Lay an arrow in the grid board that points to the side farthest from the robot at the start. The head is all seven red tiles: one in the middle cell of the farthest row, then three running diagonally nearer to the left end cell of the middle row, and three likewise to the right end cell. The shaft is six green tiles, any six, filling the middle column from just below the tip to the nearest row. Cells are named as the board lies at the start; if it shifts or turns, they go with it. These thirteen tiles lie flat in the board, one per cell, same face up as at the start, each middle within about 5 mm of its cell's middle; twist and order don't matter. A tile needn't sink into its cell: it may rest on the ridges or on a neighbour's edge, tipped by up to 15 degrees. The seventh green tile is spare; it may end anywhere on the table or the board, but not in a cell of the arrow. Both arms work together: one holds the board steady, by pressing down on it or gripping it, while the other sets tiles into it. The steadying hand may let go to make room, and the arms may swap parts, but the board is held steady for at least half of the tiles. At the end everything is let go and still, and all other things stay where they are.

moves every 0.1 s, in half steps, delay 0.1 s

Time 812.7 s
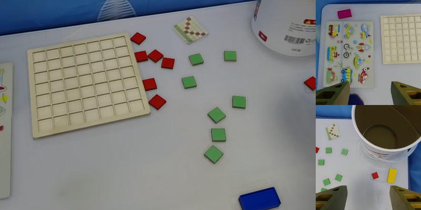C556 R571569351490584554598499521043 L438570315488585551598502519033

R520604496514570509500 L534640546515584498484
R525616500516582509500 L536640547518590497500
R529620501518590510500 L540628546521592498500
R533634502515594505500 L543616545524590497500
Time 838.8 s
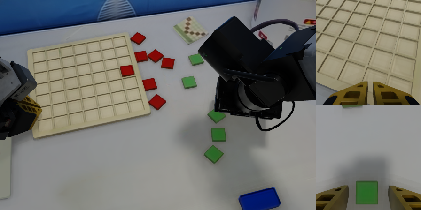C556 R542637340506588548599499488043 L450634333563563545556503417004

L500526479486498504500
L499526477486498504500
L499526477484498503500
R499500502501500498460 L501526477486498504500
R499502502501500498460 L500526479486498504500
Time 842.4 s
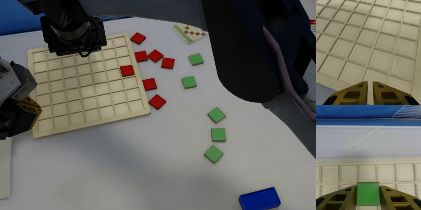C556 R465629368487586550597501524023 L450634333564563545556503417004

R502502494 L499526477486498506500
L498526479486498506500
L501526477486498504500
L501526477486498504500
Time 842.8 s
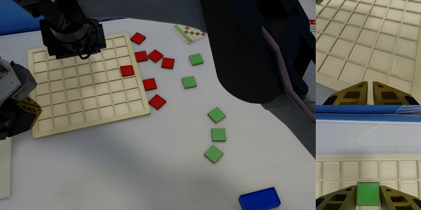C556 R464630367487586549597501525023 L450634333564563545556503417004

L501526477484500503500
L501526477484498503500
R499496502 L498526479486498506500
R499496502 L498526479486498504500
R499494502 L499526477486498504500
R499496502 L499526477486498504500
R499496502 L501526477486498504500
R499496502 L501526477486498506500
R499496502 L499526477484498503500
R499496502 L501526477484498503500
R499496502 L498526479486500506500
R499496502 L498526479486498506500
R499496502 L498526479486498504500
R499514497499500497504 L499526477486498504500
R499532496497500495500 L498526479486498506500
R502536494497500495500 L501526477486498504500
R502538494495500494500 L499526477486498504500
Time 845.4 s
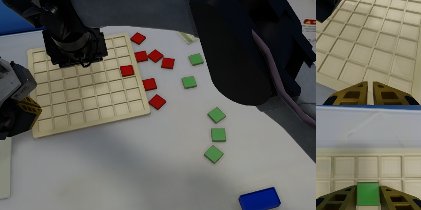C556 R465635366489588547597498525023 L450634333564563545556503417004

L501526477486500504500
L498526479486498504500
R499496502 L498526479486498506500
R499496502 L498526479486498506500
R499496502 L499526477486498504500
R499496502 L499526477486498504500
R499496502 L498526479486498506500
R499496502 L500526479486498506500
L499526477484498503500
L501526477484498503500
R499496502 L498526479486500506500
L498526479486498506500
L498526479486498506500
L499526477486498504500
L499526477486498504500
R497496501 L501526477486498504500
R497498501500500500514 L501526477486498506500
R497498501500500500511 L501526477484498503500
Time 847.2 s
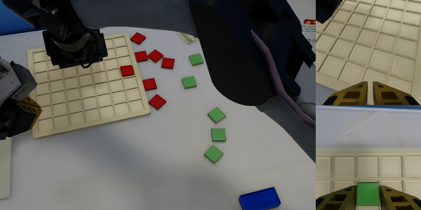C556 R465635366489588547597498525025 L450634333564563545556503417004

R497498501499500502506 L501526477484498503500
L498526479486500506500
L498526479486500506500
L498526479486498504500
R495458503504500508500 L498526479486498504500
R490416505508500515500 L498526479486498504500
R502410507509500518511 L499526477486498506500
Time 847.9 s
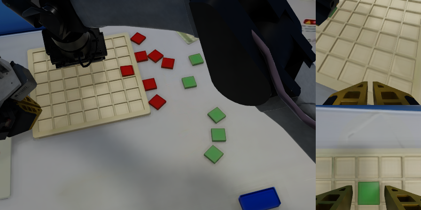C556 R465635366489587547597498525034 L450634333564563545556503417004

R514404509511500518511 L499526477486498506500
R558416508510500516505 L499526477484498503500
R596444507507498511500 L501526477484498503500
R640468508505496504500 L500526479486498506500
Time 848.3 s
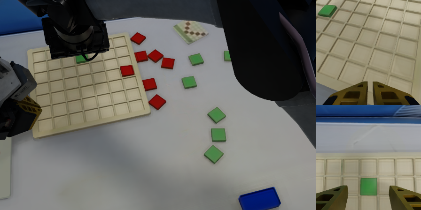C556 R467627366482584552597505525045 L450634333564563545556503417004

R662476513 L498526479486498506500
R673476508504494499500 L499526477486498504500
R673474504506492502500 L499526477484498503500
R664484499506488500500 L499526477486498506500
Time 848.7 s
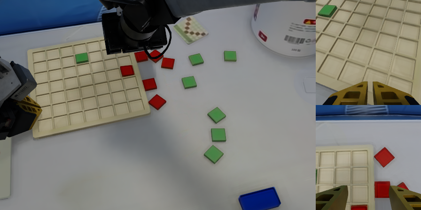C556 R493626368483582554597505523045 L450634333564563545556503417004

R652496497503488497500 L498526479486498506500
R616526490496486492500 L499526477486498504500
R585552483488486490500 L501526477484498503500
R546550479486488491500 L501526477486498506500
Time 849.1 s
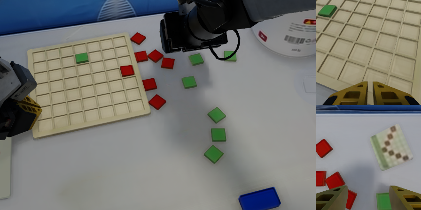C556 R516627370484582555597503523045 L450634333564563545556503417004

R526542477486490491500 L498526479486498506500
R514534481489492495500 L499526477484498503500
R514536481489494495500 L501526477484498503500
R516536482489496495500 L498526479486500506500
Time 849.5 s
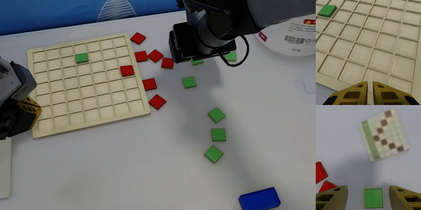C556 R520633368486585551596500527045 L450634333564563545556503417004

R516536482489496495500 L498526479486500506500
R516530484490498497500 L498526479486498506500
R516524484492498498500 L498526479486498506500
R515516486494498498500 L498526479486498504500
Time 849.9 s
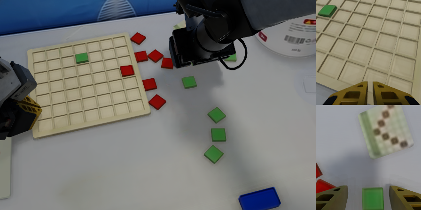C556 R521635367487586549596499528045 L450634333564563545556503417004

R512516487494498500500 L499526477486498506500
R512514487494498500500 L498526479486498506500
R512514487494498500500 L499526477484498503500
R511510491 L501526477484498503500
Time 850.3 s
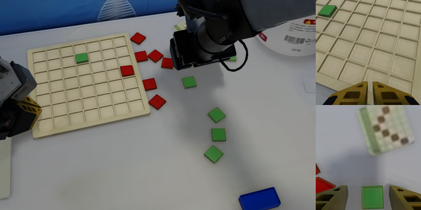C556 R521637366487587547596499528045 L450634333564563545556503417004

R506504495 L498526479486500506500
R505502497 L498526479486498506500
R505502497 L498526479486498506500
R503502497 L499526477486498504500
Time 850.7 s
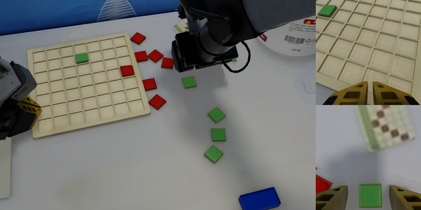C556 R522637366486588546596500529045 L450634333564563545556503417004

R503502497498500499460 L499526477486498504500
R503502497498500499460 L501526477486498506500
R504502495499500497479 L500526479486498506500
R503502497499500497478 L499526477484498503500
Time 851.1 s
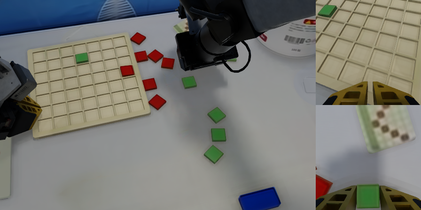C556 R522637366486587546596500529023 L450634333564563545556503417004

R503502497499500497478 L501526475484498503500
R493452510510502507490 L498526479486500506500
R483402522522502517490 L498526479486498506500
R452392527525502520490 L498526479486498506500
R421394530525502520490 L499526477484498503500
R378428516514504515490 L499526477486498504500
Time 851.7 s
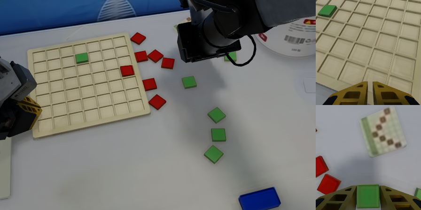C556 R520630367483585550596502529023 L450634333564563545556503417004

R343446501509504511490 L498526479486498506500
R326468494503508509490 L501526477486498506500
R331478491501512509490 L499526477484498503500
R336476495503516509490 L501526477484498503500
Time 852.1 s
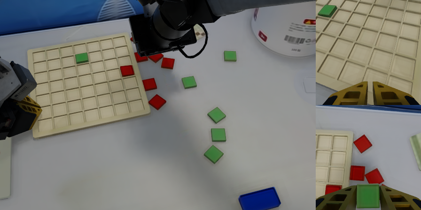C556 R498625364480585549595503532023 L450634333564563545556503417004

R337472497507516511490 L498526479486500506500
R354470498509514511490 L499526477486498506500
R373474498507512511490 L498526479486498506500
R409478503508512509490 L499526477484498503500
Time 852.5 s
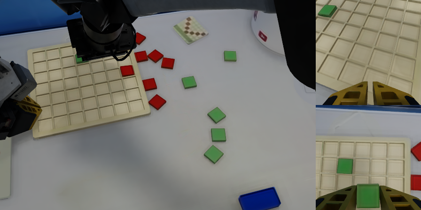C556 R474625361482586548596503529023 L450634333564563545556503417004

R431484506508510509490 L499526477486498504500
R468516501504508499490 L498526479486498506500
R489546495500506492490 L500526479486498506500
R494540494502504494490 L499526477484498503500
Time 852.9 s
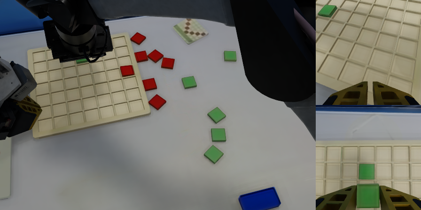C556 R467626361484586548596504526023 L450634333564563545556503417004

R489520496 L501526477484500503500
R486502498506502502490 L498526479486500506500
R484498499506502502490 L498526479486498506500
R482496498506502502490 L498526479486498506500
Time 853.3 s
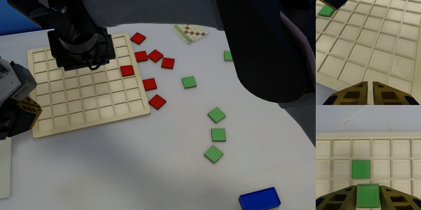C556 R469631361488588546597500525023 L450634333564563545556503417004

R482496498506502502490 L498526479486498504500
R484496499506502502490 L499526477486498506500
R485492502505500504490 L498526479486498506500
R490488505 L499526477484498503500
